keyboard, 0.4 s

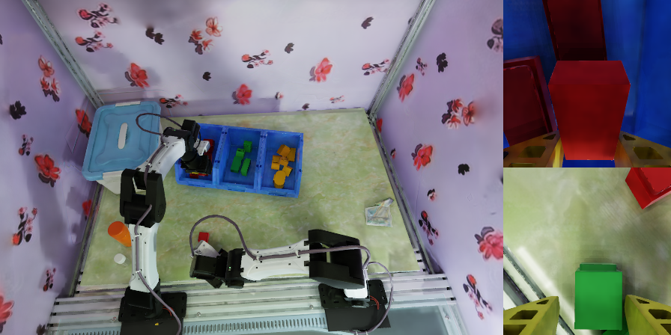R -130 915 200, -36 89 27, 58 -2 82, 44. L -202 911 550, 18 98 10, 97 -16 -17, 31. Camera 953, -1 85 53, 100 2 0

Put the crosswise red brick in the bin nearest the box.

R> a7 f10 w5 L> a1 r6 w5 i1 z15
